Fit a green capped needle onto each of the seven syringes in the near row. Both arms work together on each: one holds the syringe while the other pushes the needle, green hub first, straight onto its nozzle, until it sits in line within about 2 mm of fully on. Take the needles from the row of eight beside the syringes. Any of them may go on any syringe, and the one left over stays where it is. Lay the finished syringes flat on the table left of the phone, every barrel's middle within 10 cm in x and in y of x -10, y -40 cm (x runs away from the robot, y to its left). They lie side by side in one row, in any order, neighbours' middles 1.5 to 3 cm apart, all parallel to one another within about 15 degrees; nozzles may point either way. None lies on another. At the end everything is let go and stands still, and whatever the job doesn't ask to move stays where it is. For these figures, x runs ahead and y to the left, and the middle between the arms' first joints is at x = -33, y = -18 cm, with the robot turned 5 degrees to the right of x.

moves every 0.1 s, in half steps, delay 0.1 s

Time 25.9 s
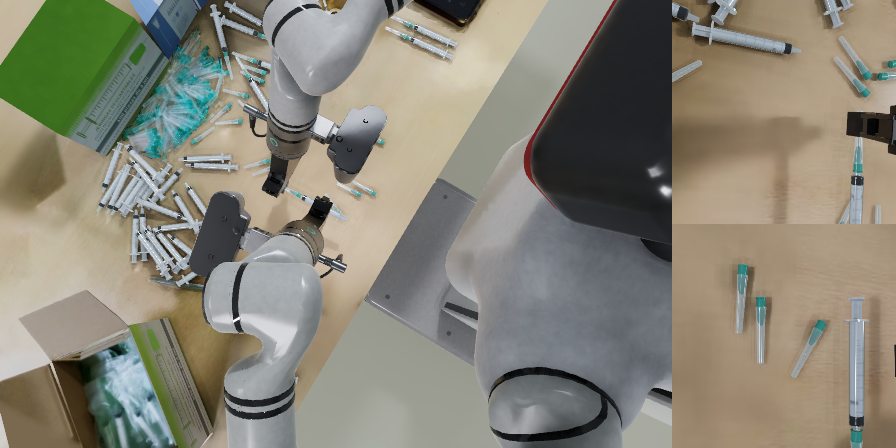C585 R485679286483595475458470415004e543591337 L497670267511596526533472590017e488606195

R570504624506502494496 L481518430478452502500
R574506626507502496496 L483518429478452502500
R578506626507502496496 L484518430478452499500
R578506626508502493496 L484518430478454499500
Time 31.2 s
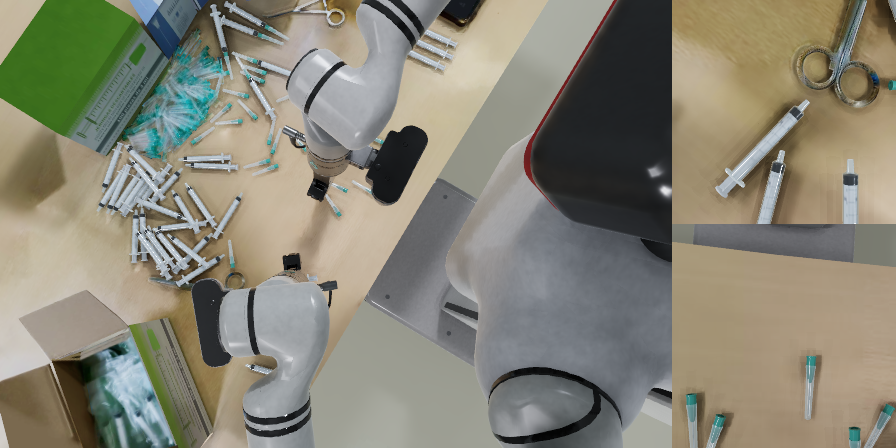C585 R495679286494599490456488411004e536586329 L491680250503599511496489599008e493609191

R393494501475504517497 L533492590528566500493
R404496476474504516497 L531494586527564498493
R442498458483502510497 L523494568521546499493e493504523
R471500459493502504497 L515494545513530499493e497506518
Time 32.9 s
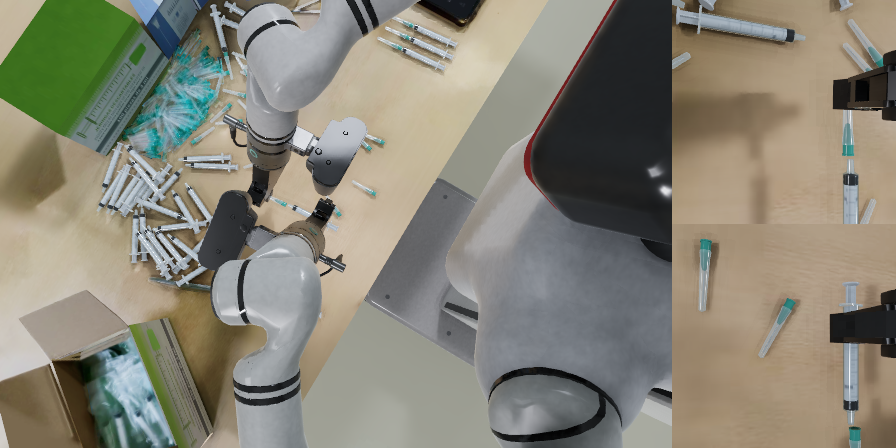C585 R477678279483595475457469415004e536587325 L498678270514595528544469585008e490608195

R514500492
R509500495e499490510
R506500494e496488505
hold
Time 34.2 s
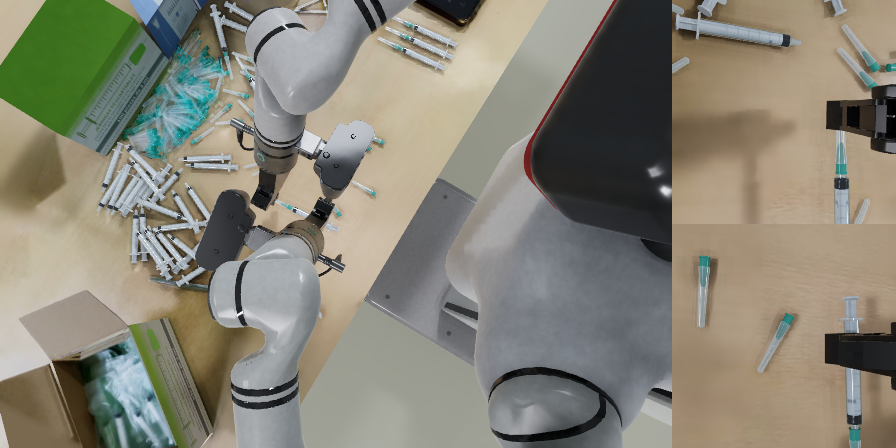C585 R480678279483595473457468415004e538586332 L498673269514595529543468584018e489606194

R543504575505502497497 L489472446490488503500
R561506601508502498497e541490592 L489494427481478507500
R572506620508502498497 L488512411475476506500
R571504621508502498497 L487516409477476505500
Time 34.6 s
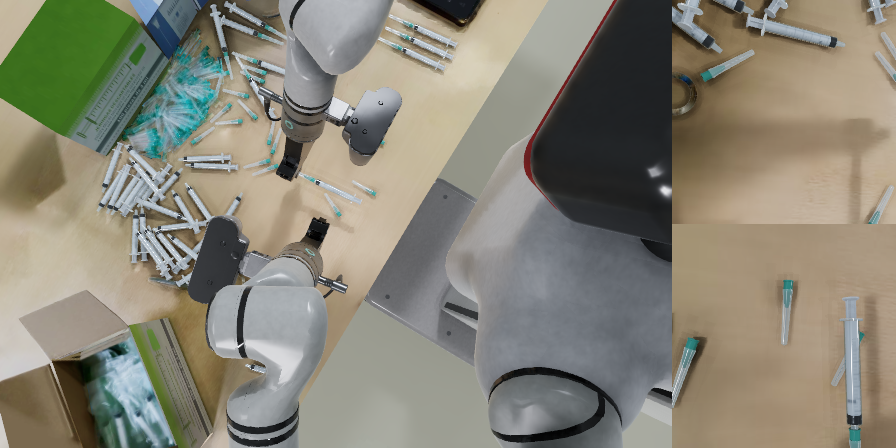C585 R491678294485596476457472414004e544585344 L496671257508598521533478592018e489604189

R572506623508504498497 L490518406475474506500
R575506621507502496497 L491518407476474507500
R576506622507502496497 L491516419480478505500
R577506619507504496497e589494558 L493514427481480504500
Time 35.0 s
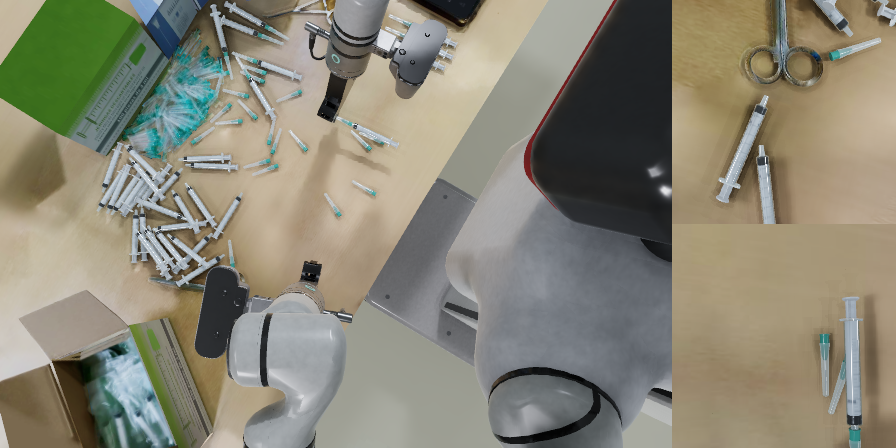C585 R508679320487597481457477413004e561582361 L493675238501600505515495599018e492604184

R576506615507504496497e590494548 L495510449488486503500e518506484
R574506612509504495497 L498506466492492502500e514506489
R557520582505502497497 L501504483
R538534559 L502502492
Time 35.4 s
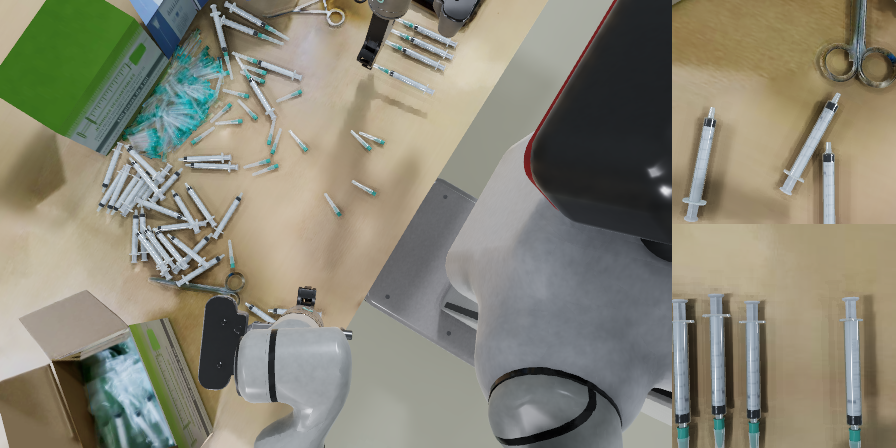C585 R520681338489598485456482412004e573581368 L493676233499600501510499600018e494604181

R520536530 L502500496
R510532513
R500514500500502500514 L502500496
R502502499502500499509
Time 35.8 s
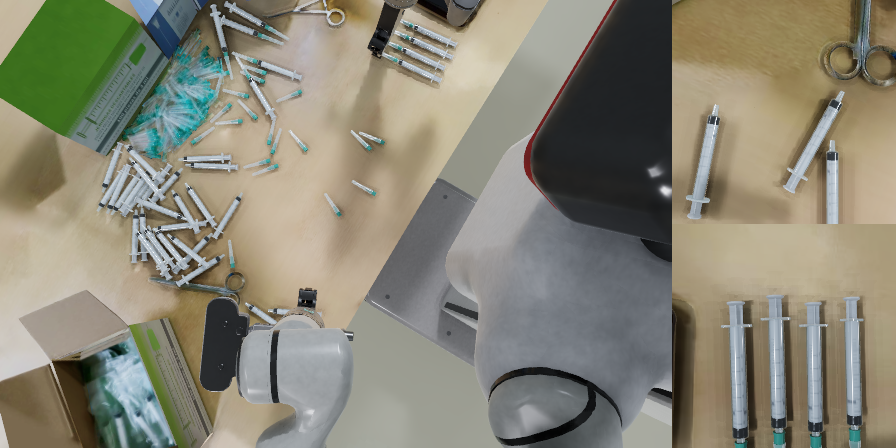C585 R522687341489598485455482413006e577583368 L493676233499600501509500600018e494604181

R501498502502500499506
hold
hold
hold
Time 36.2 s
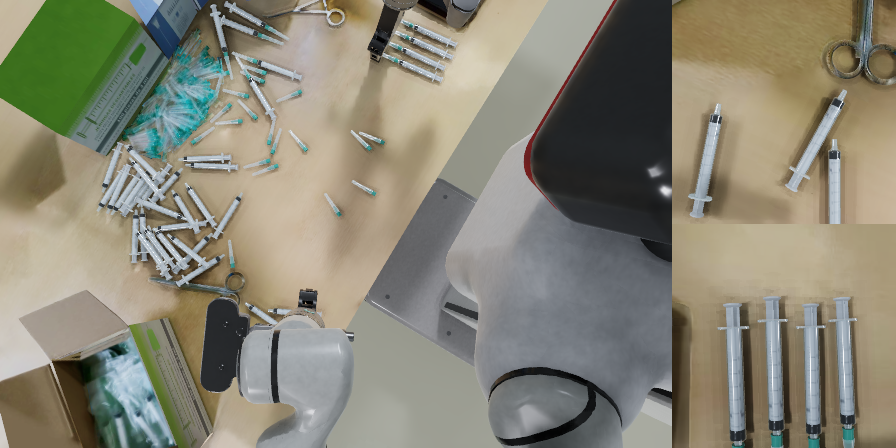C585 R523686341489598486455482413013e576582368 L493676232499600500509500600018e494604181

R501482502
R501462502
R486450462503500498500
R477452423507502496500
R466470385507498496500
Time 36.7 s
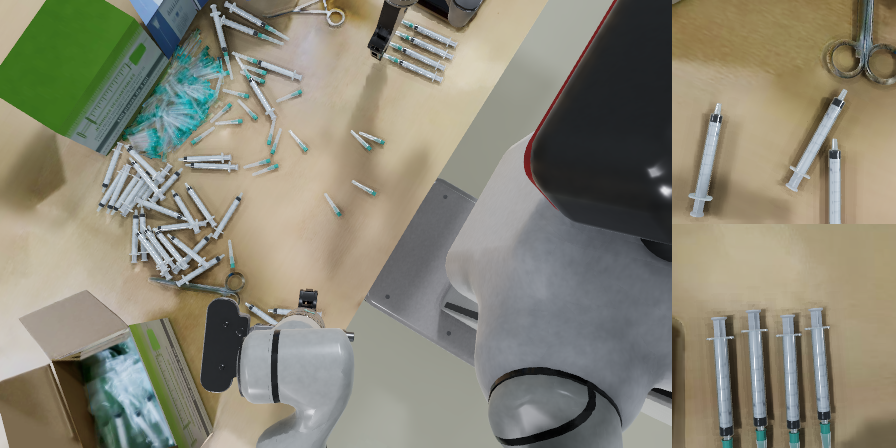C585 R520678334491599488452485414013e570580366 L493676232499600500509500600018e494604181

R468490377509498495500
R467496364508496493500
R468496363508498493500e394532398
R469496367509498492500e405528385
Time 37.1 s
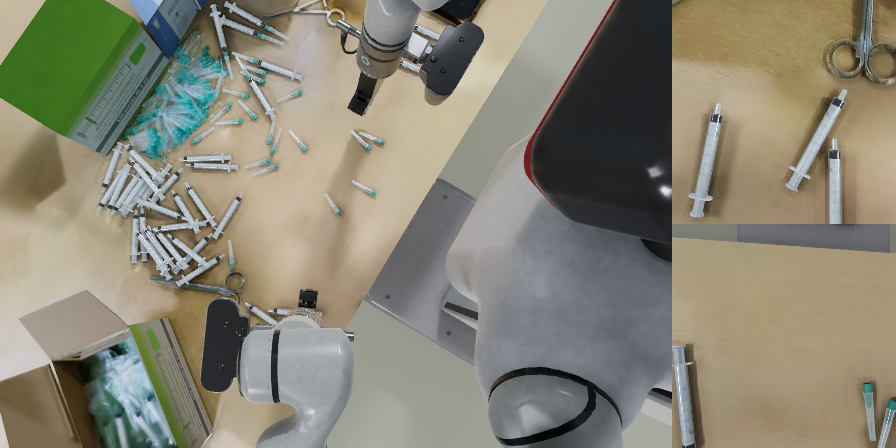C585 R513676306496600496449495414013e549582350 L493676232499600500509500600018e494604181

R470496366508498493500
R478498399506498494500
R490498429
R496500470
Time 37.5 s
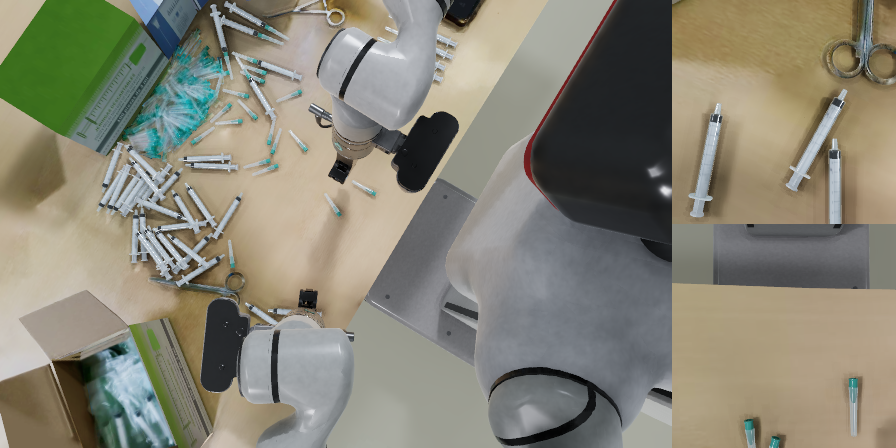C585 R509676289499600500449499414013e538585335 L493676232499600500509500600018e494604181

R500500488
hold
hold
R515526491502502499500 L492526502
R531552481 L485552502
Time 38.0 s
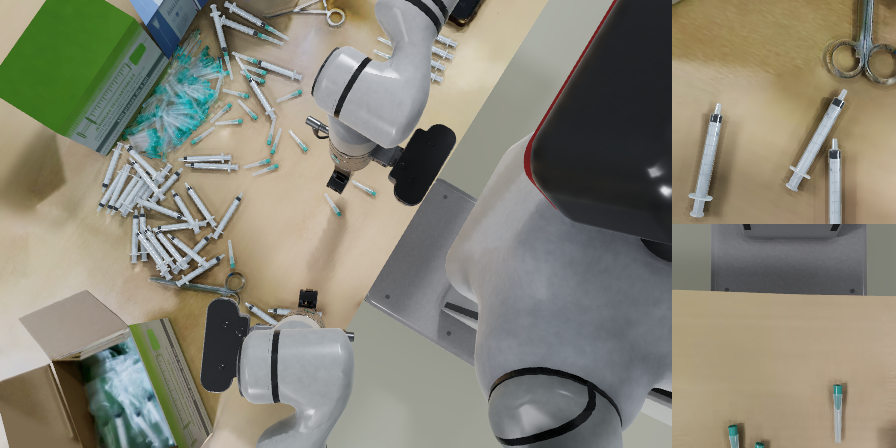C585 R509677288499600500448500414013e537586331 L492678233499600500510500600018e495605181

R530556480 L489552502
R517546485 L496542500
R506530494 L499526503
R502518496 L500516500
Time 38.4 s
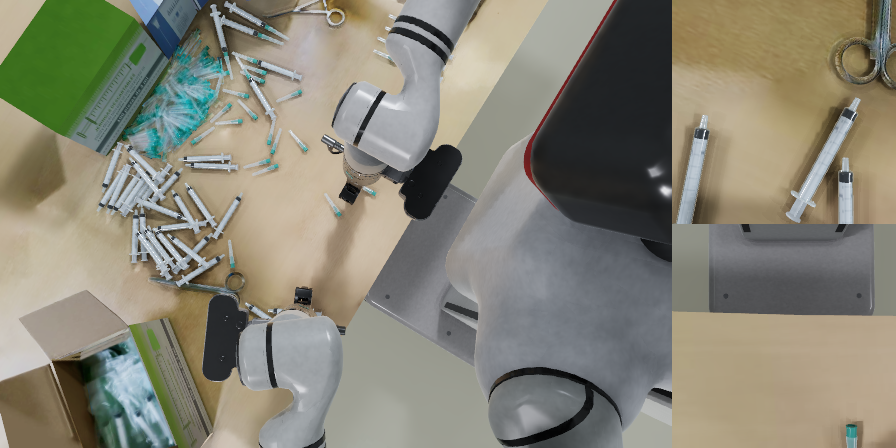C585 R513687285500600500448500414013e538590329 L491687233499600500509500600018e497607181

R501510497498500501495e495490499 L501508502501500497493
R501506497500500500495e493486500 L500506500499500498493
R498502497497500499490 L501504502500500500485
R499500494497500499493 L500500504502500499488
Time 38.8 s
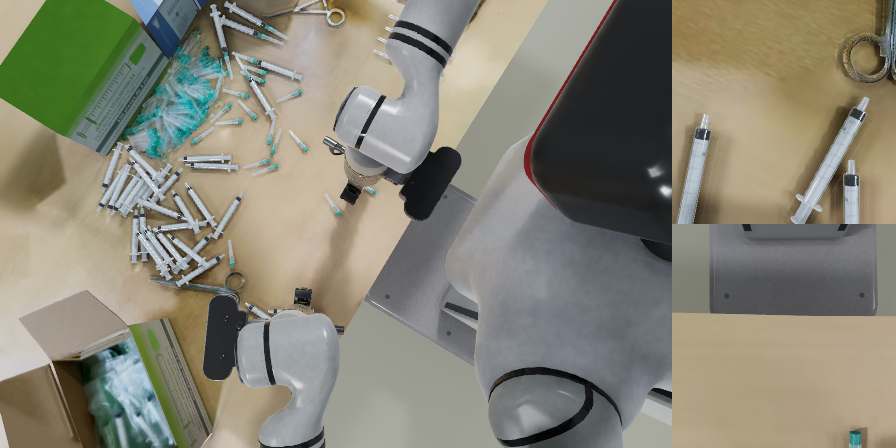C585 R514688285500600500449500414004e538589329 L491688233500600500510500600008e497607181

R500482500 L499484503502500499492
R498462501 L501468502500500500492
R453456507492498507500 L506460536509510499493
R411458514484496512496e500468531 L512460570517522497493
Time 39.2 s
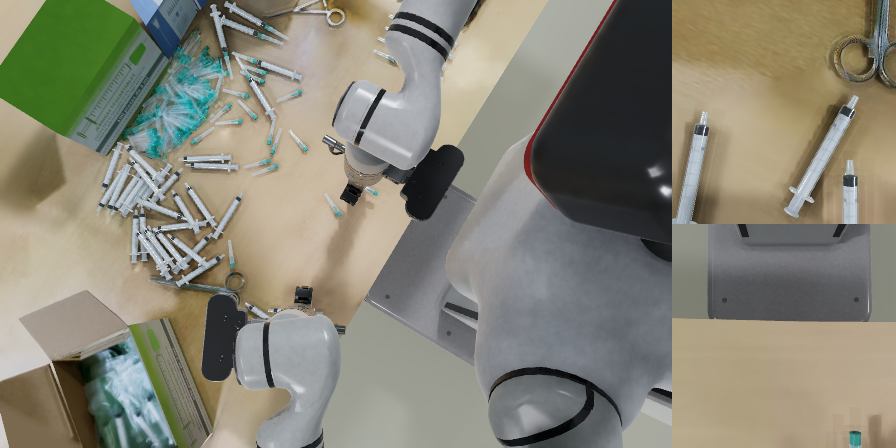C585 R508682285498600496451495413004e537587331 L492682237501600504514496599008e495606184

R379472524480498517496e503480528 L519474601525530494493
R371486522476498519496 L525488618528534492492
R377494497475500517496 L524492621527532491493
R387496472476500514496 L524492617525532492493e493520551
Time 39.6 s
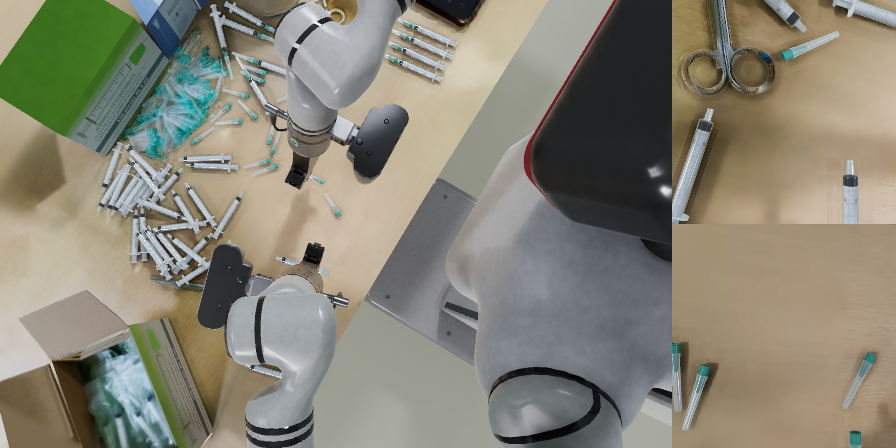C585 R485679289487597482454478414004e537585332 L496679257508598519533480592008e492607189

R431498448484498508496 L517494586520522495493e499516538
R469500449492500502496 L515496556514512496492
R492500463 L506498525506506499492
R497500488 L503498510
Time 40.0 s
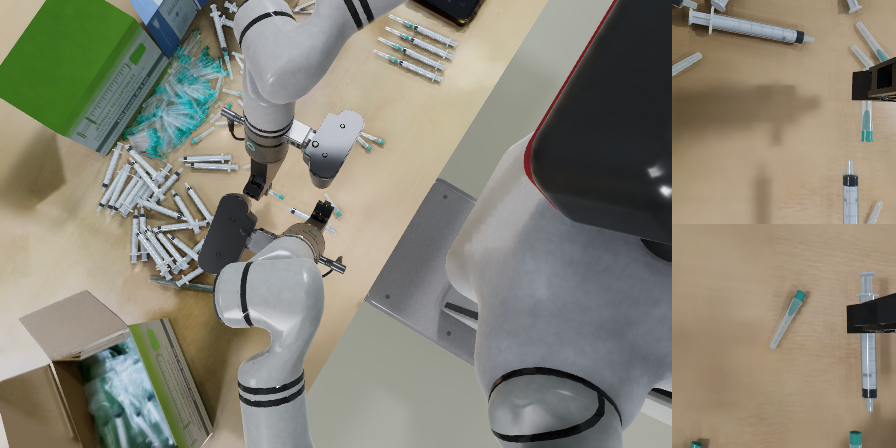C585 R475678280483595474456470415004e535586324 L498678270513595528543469585008e491609195

hold
hold
R504500495
R509498492
R510498494
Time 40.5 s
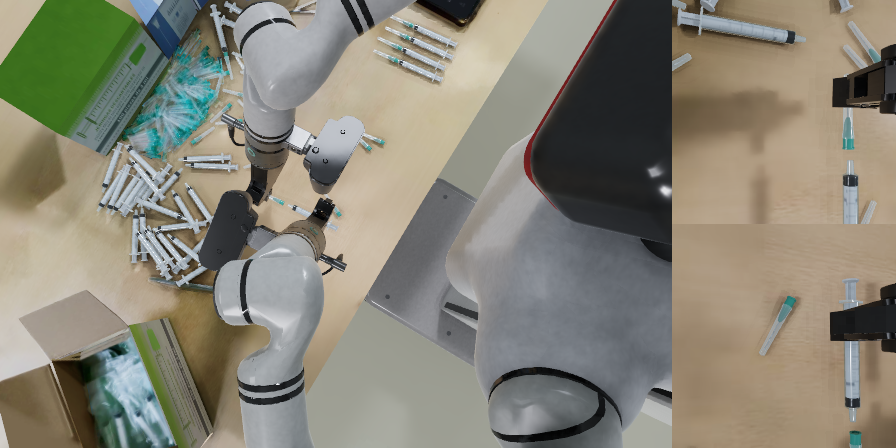C585 R476678279483595474457469415004e535586324 L498678270513595528543469585008e491609196

R510500497
R512500493
R514500492
R509500495
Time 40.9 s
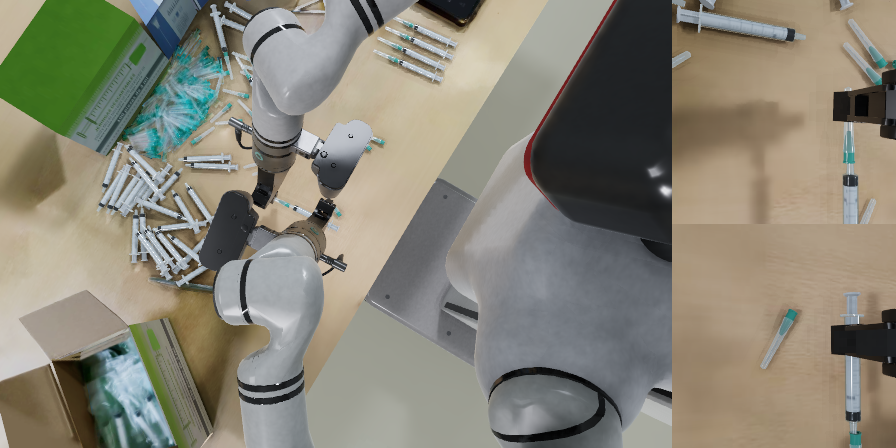C585 R479678278483595475456470415004e535586326 L499678270514595528543469585008e491609196

R502498496
hold
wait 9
L500500500500500500514
R499500498 L500500500500500500510
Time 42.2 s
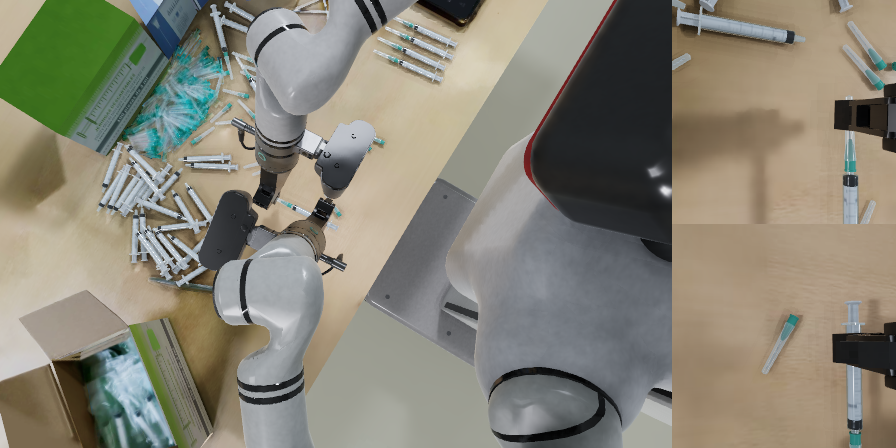C585 R479678278483595474457469415004e536587327 L498678270513595528543469585010e491609196

L498490497500500500507
R496502505 L498480492
R511502522 L492464475
R525502541503500501496 L485452460
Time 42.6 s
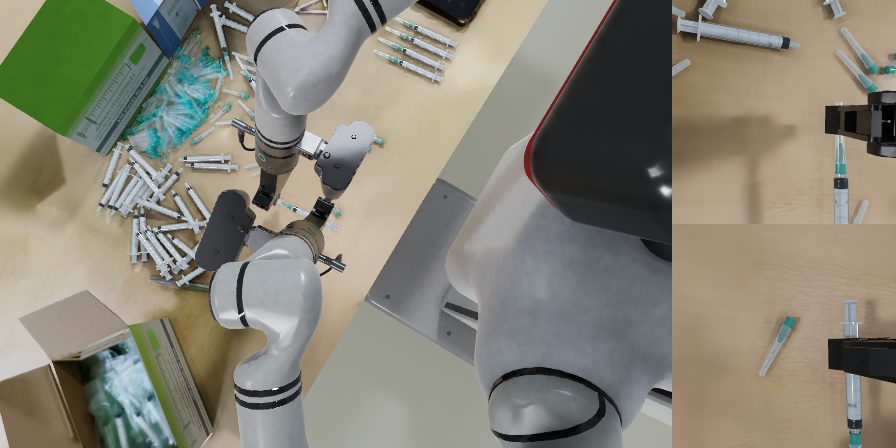C585 R480678278483595473457468415004e537587330 L498674269514595529544468584018e490607194

R549506585506502499496 L472476430487504506500
R569506615508502498496 L467504410478508511500
R578508633511502496496 L463516403478508511500
R579508635511504496496 L463516403480508510500
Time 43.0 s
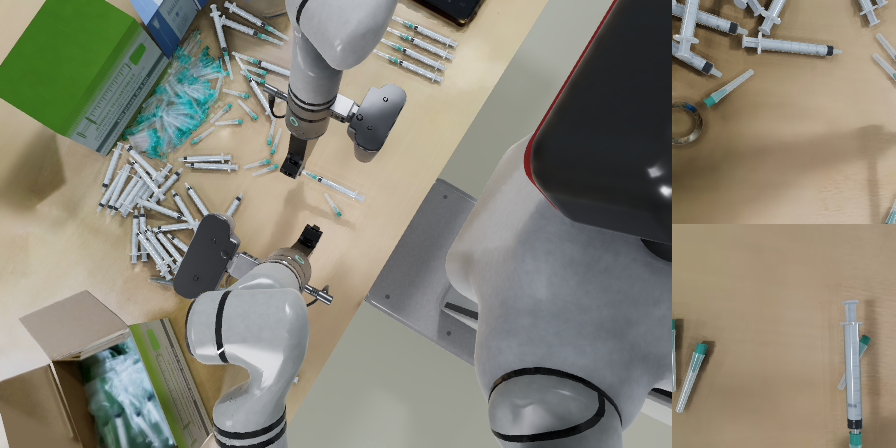C585 R495679299485596478457473414004e548586348 L490672252508598517550481584018e488601187

R580506632510504497496 L463518401480506510500
R583508634509502495496 L464518402480506510500
R584508631509502495496 L467516410482506509500
R584506627509504495496 L470512420484506508500
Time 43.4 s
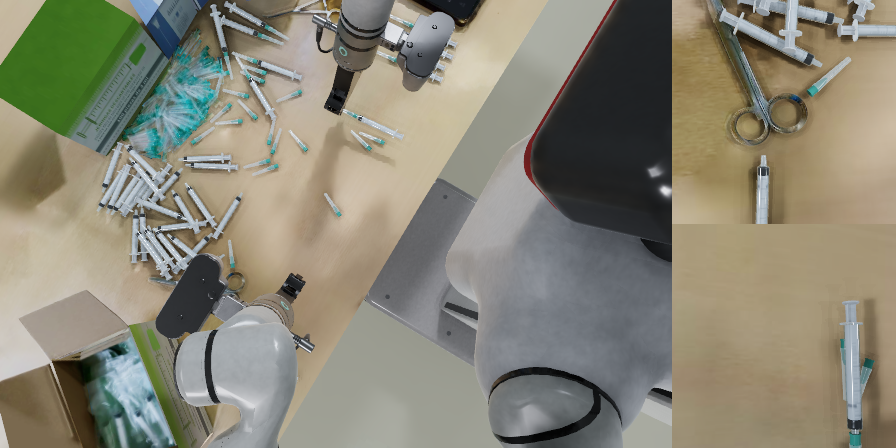C585 R509680321487598483457479413004e561584361 L484675236503600506556493583018e489597180

R565520601508504498496 L478510441489502504500
R548534576506504499496 L488508461492500502500e512500486
R524536537 L495504480e509504495
R510534520 L501502490
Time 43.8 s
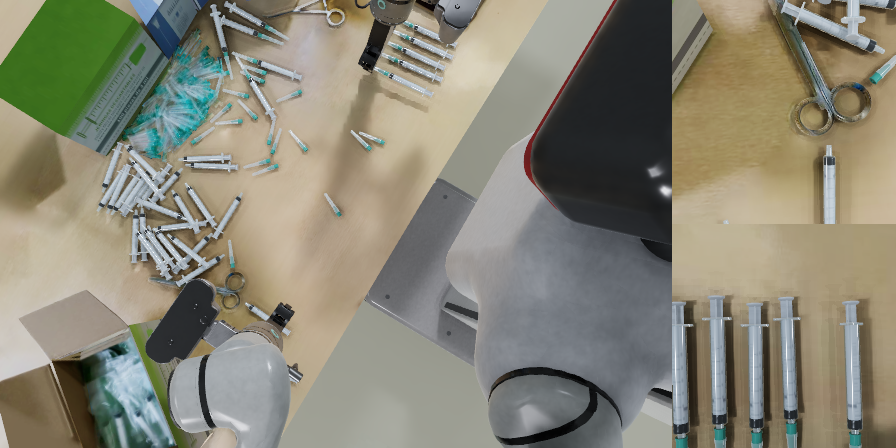C585 R519685336488598486455483412004e572583367 L480676228500600501557500582018e490595176

R500518504500500500514e507520496 L504502495
R503504501499500498509e506512499 L504502495
R501498502499500498506 L502502496
R504500502 L502500496
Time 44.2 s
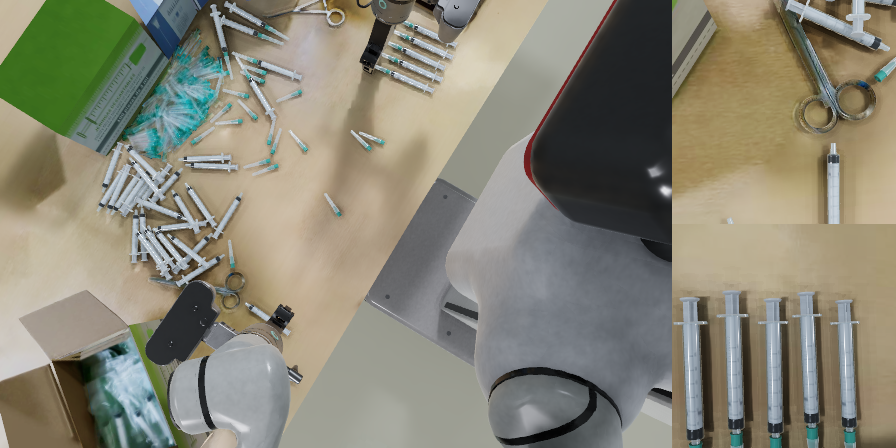C585 R519687336488598486455482412013e574585367 L480676228500600500557500582018e490596176

R502502503
hold
hold
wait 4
R500480500
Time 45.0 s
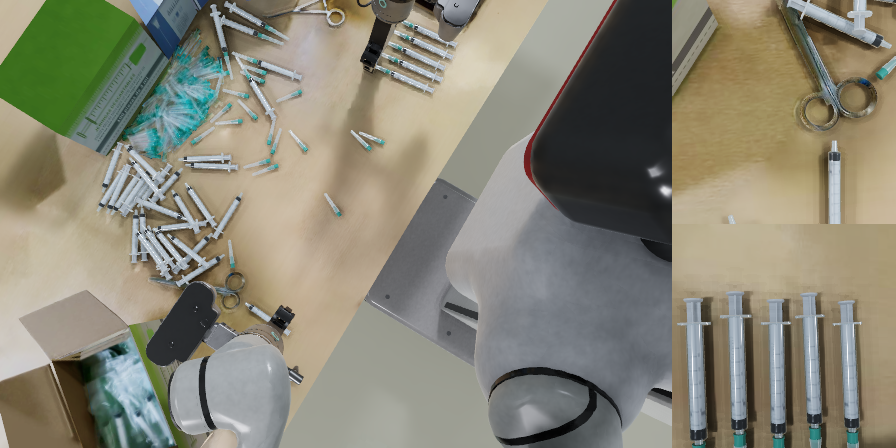C585 R519687336489598486455482412013e573584367 L481676228500600500557500582018e491596176

R500460500
R480448467507514496500
R463450436513526490500
R444466396512526488500
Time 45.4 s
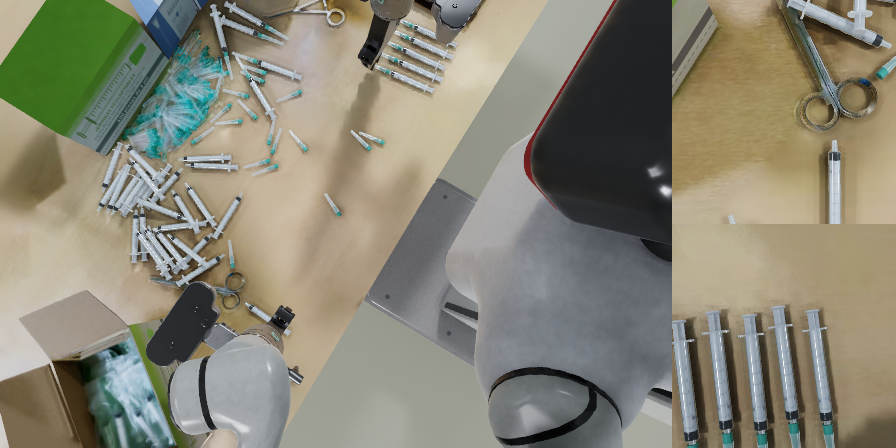C585 R515678328493599492440489420013e562582361 L481676228500600500557500582018e491596176

R441484386514530485500
R455494406512520488500
R471496433508512493500e441512430
R488498472504506495500e478510467
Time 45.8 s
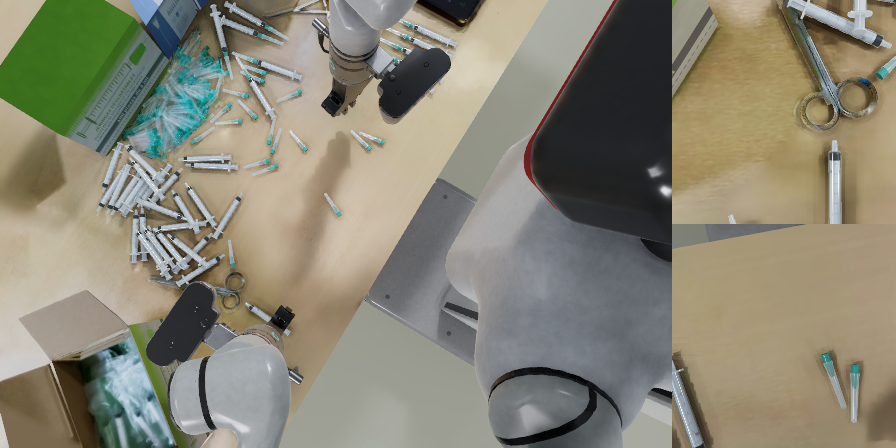C585 R507676313500600500428499430013e547582350 L481676228500600500557500582018e491596176

R496498489
hold
hold
hold
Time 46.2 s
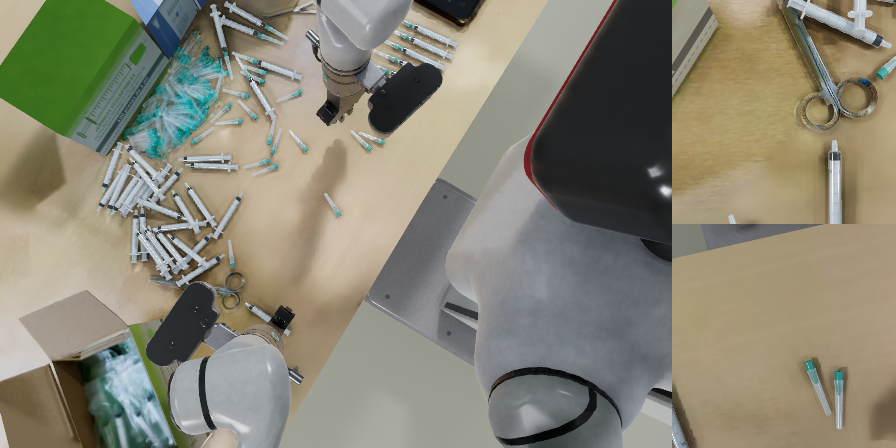C585 R507676312500600500428500430013e545584346 L481676228500600500557500582018e491596177

R511526487 L496526505
R524552474 L491552508
R524556474 L495552510
R513546483 L496542509
R504532495 L499528505
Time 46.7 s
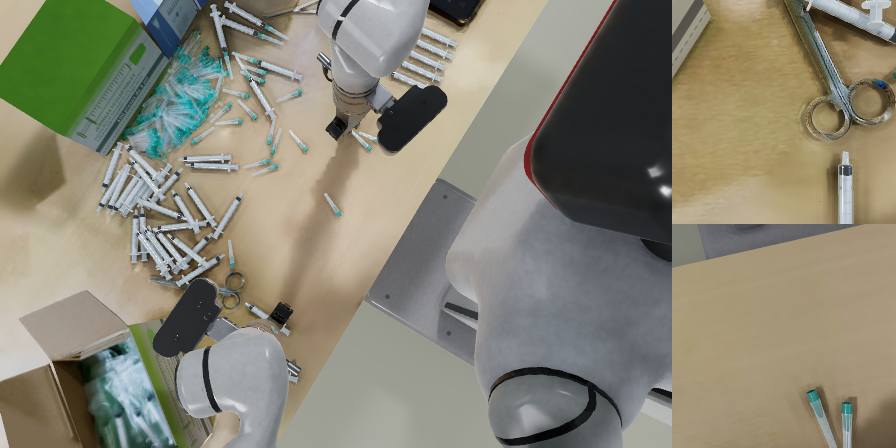C585 R510686308500600500429500430013e545588344 L479685228500600500557500582018e492599178

R501520497 L499516503
R497510499499500503495 L499508503500500500493
R500506500499500503495 L499506503500500500493
R499504498499500503490 L500504504501502502485
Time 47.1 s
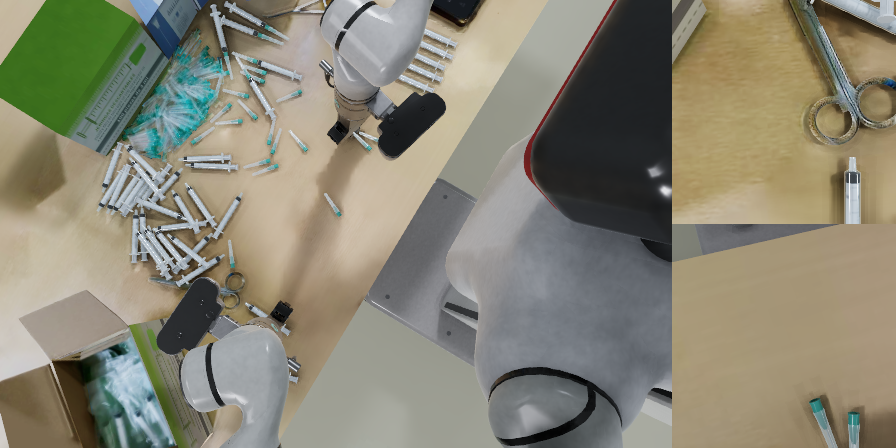C585 R511688308500600500428500430005e546590344 L479687228500600499557501582010e493600178

R496502498498500501493 L501502506503502501488
R499478498 L501480506502500499492
R497456499 L501460506500500500492
R453454480494490509500 L519458547508496498493
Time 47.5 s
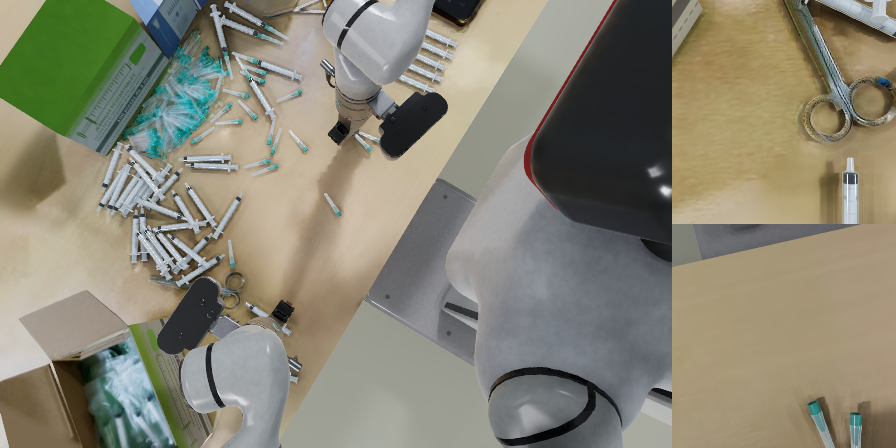C585 R509683306499600498430498429003e545589343 L480683230501600501555499583008e492601180

R411462460486480515497 L543466586518492491493
R384476439479474520497 L561480617525494487493
R379488431477470521497 L563490623524492486493
R389494417479474520497 L564494625524492486493
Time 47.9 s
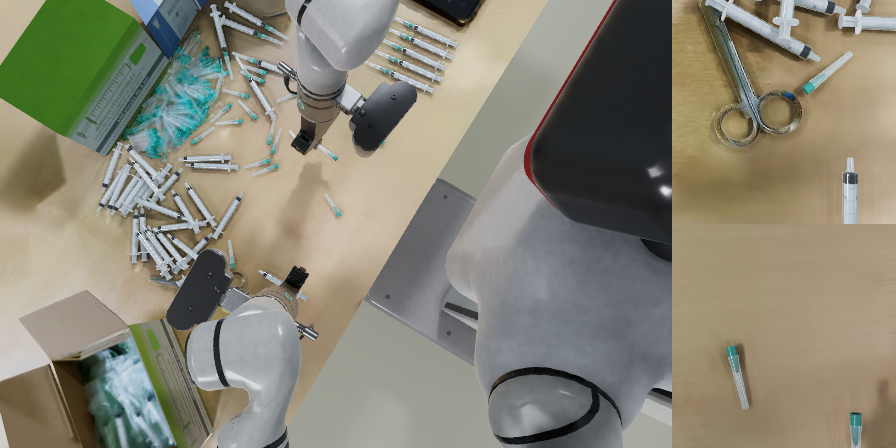C585 R489679297488598485445482419003e541587338 L490679249508599514549484585008e492605186

R403494405480478517497 L563494623523492488492
R438496413486484511497 L546494591518494491492e521538546
R468500435493494504497 L531496563513498494492e520528533
R488500465 L512500528
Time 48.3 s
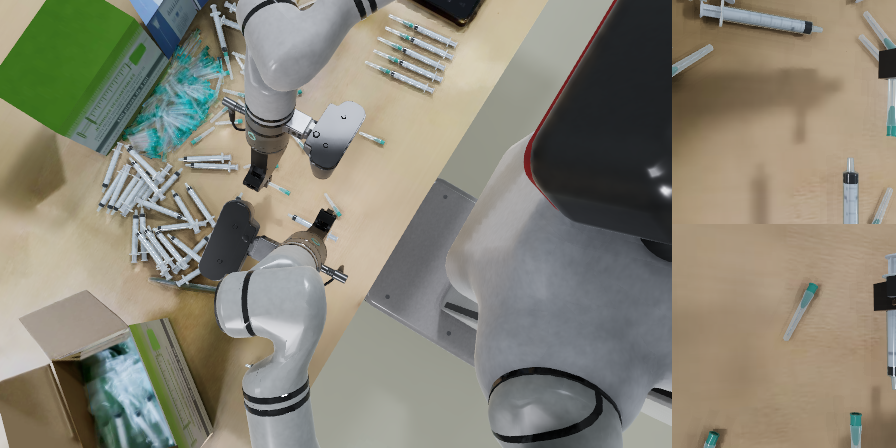C585 R474678281483595474456469416003e536587326 L500678268514595527544469585008e494611194

R496500486 L506500510
hold
hold
hold
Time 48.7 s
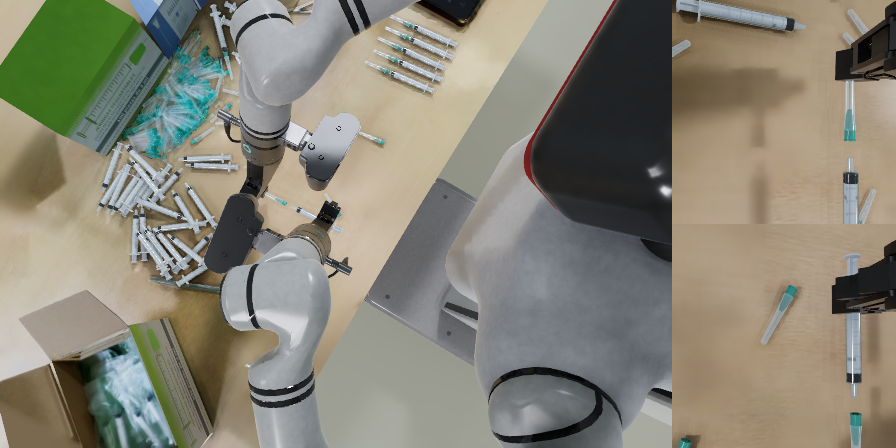C585 R474678281483595474456469416003e535587323 L500678269514595528544469585008e495612195

hold
R505500497
R510500494
R512500497
R511500498
R513500494
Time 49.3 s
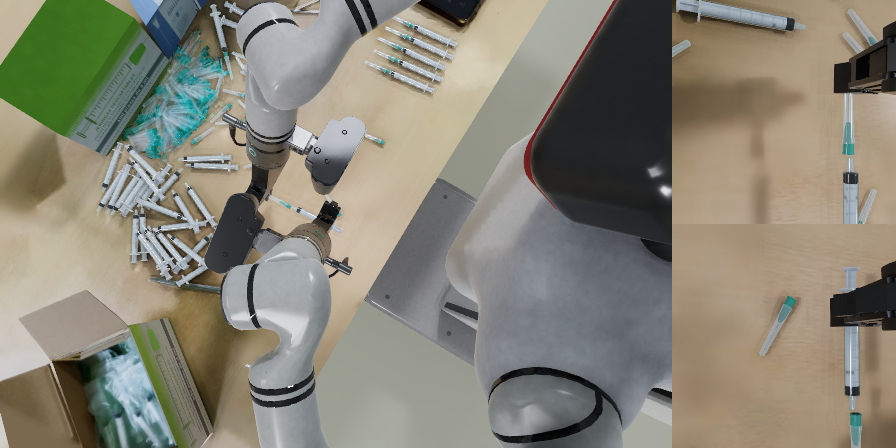C585 R476678280483595475456469415003e536588325 L500678269514595527544469585008e495612196

R514498492
R509500495
R504500495
Re499492505
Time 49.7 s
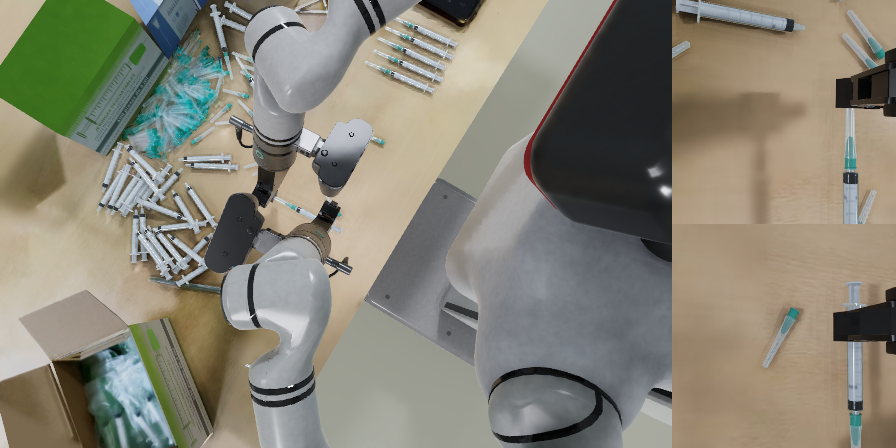C585 R478678279483595475456469415003e536588326 L500678269514595528544469585008e495612196

Re499492505
hold
hold
hold
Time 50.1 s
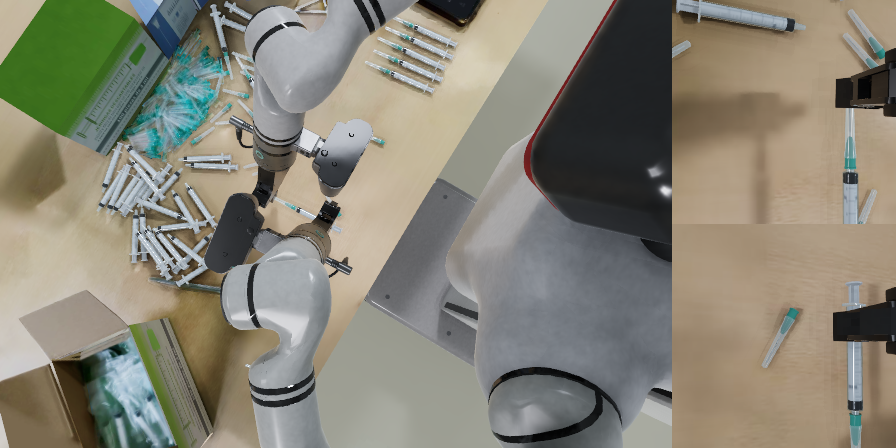C585 R478678279483595474456469416003e536587327 L500678269514595528544469585009e495612196

L500498500500500500514
R500498500 L500498500500500500510
L497488495500500500507
R498502504 L497480488
R509502523 L489464467496498500500
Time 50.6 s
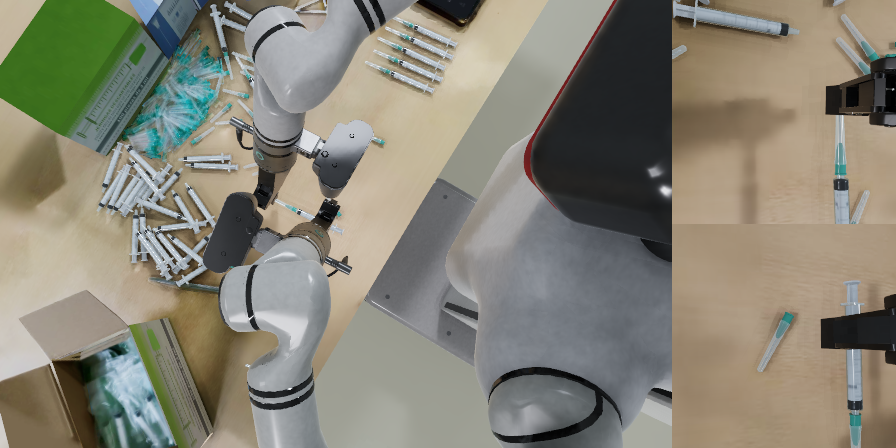C585 R478678278483595474456469416003e537587329 L500676269514595529544468584018e494611194

R523502538503500501497 L484452447494496501500
R547504577506500499497 L474476415489494504500
R564506602507500496497e541490592 L474506394483492506500
R573508622510502494497e554488598 L474518383480490505500
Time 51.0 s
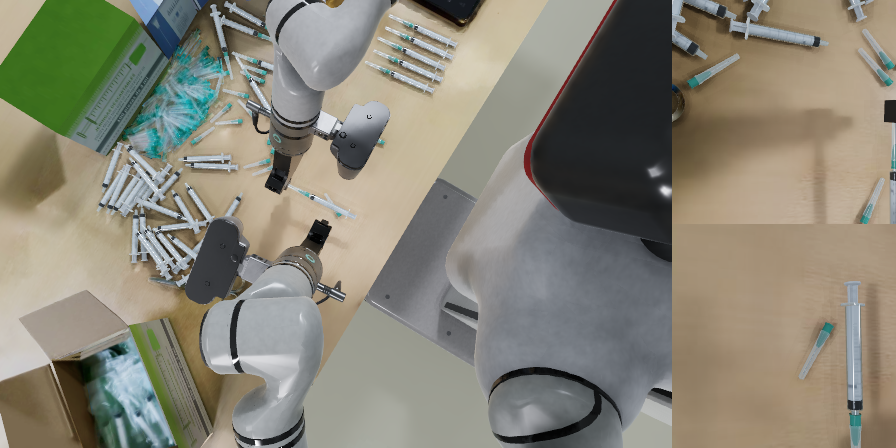C585 R487679290484596476457471414003e542587339 L495670255510597523541475588018e494607187

R573504622509502495497 L472516388481490504500
R577506624509502495497 L473514386481488504500
R578508626510504497497 L474514387484490505500
R577508619510502497497 L476514386484490505500
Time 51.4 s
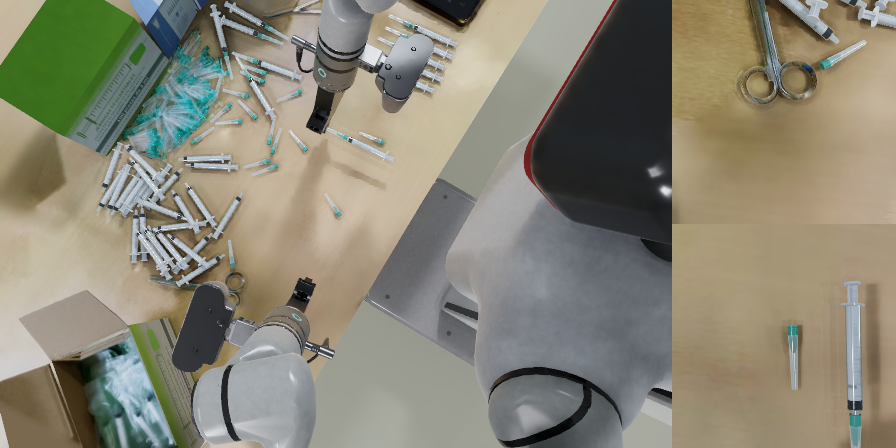C585 R503679313487597481456477413003e555584356 L489673234505599514536486592018e499602174

R575508616509502495497 L476514386481488504500
R557520590505502497497 L476512395481490504500e538478458
R541534564e550520517 L478512401484490505500e538480463
R521536531e527528502 L489510427489492502500
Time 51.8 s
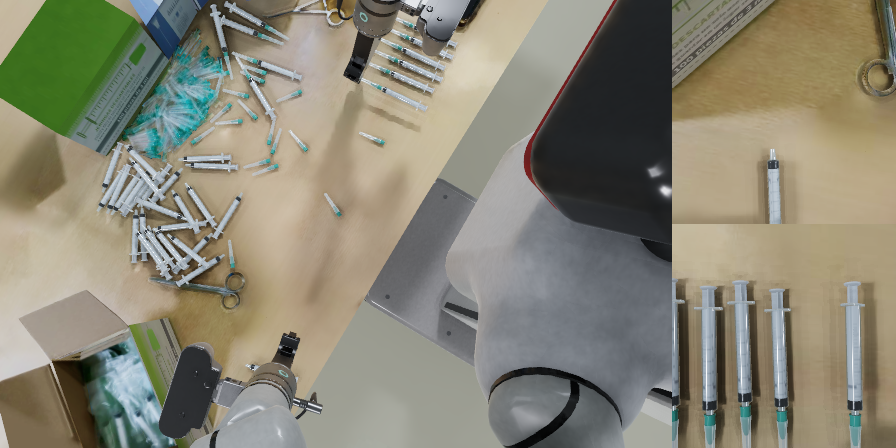C585 R514683330489598485457481412003e566583364 L484675214500600503530497595018e505597165

R508532514 L493506450491494501500
R499514498500502500514 L497502476
R502502499502500499510 L502502487
R500498500502500499507 L502502492
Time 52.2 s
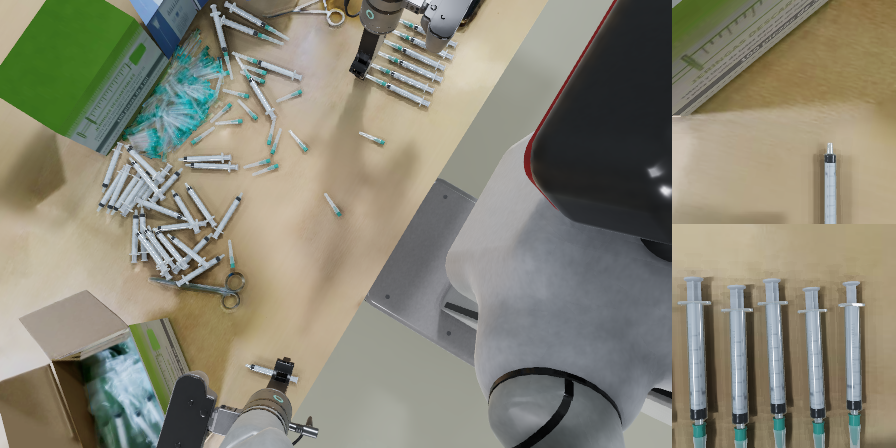C585 R515687332489598486455482413013e569586364 L483676209500600500528500596018e508595162

L501500495
L503500493
L503500493
L501500495
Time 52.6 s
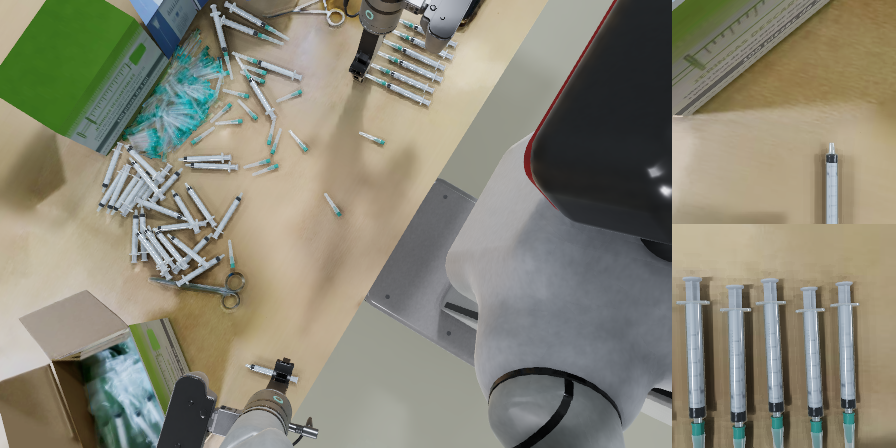C585 R515687332489598486455482413013e569586364 L483676208500600500528500596018e508595162

hold
hold
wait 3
R500484500
R500466500
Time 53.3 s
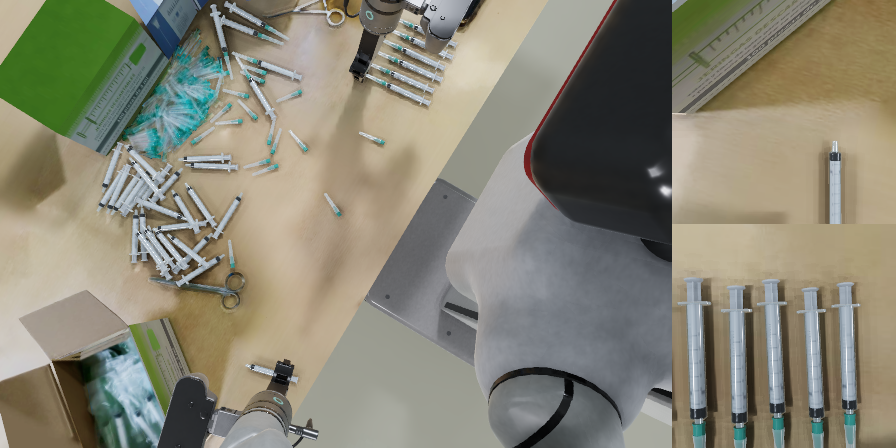C585 R516686332490598486455483412013e567585364 L483676208500600500528500596018e508595162

R494450466505498497500
R488444435512496493500
R481462399515488491500
R482484389516488488500
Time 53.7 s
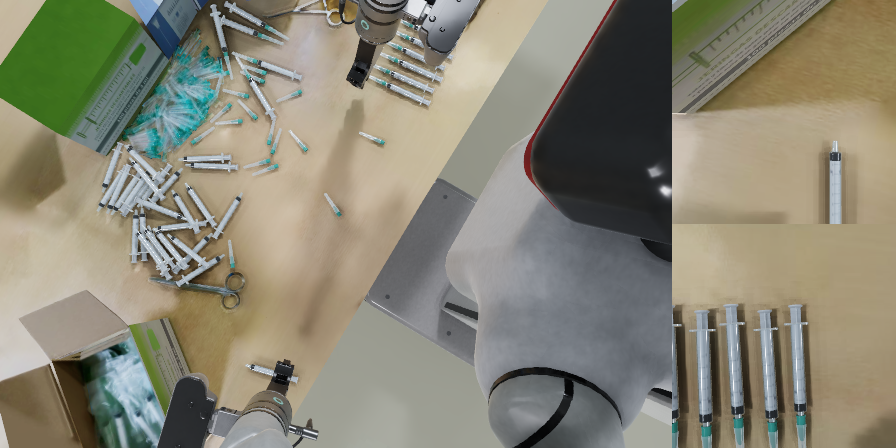C585 R513676319496600495455493411013e556581358 L483676208500600500528500596018e508595162

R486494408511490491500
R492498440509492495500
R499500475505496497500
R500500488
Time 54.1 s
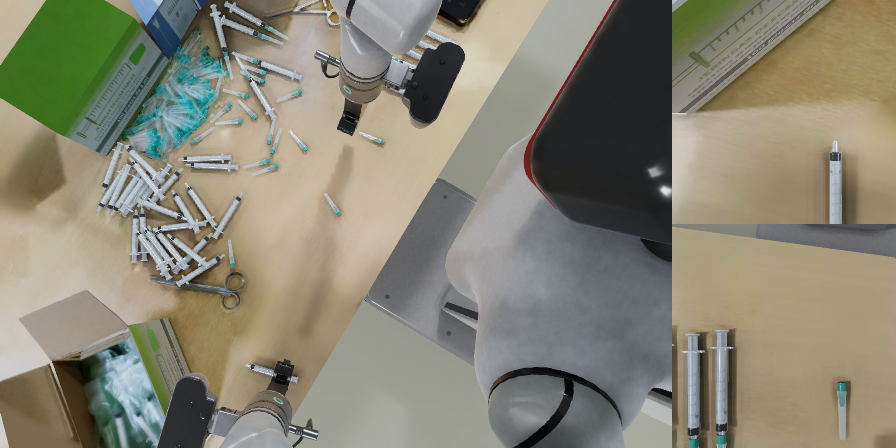C585 R512676308499600499459499409013e545581349 L483676208500600500528501596018e508595162

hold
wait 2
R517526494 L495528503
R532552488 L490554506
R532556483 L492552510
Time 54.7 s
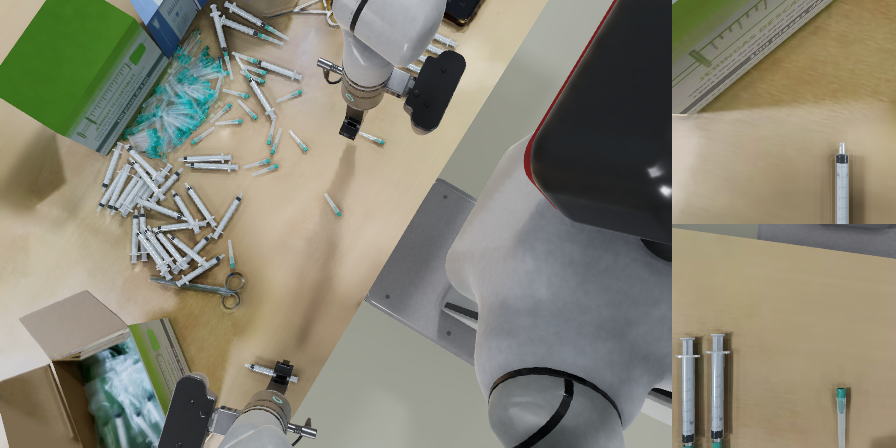C585 R515681308499600501458500409013e545584347 L482681207500600499528501596018e509596163

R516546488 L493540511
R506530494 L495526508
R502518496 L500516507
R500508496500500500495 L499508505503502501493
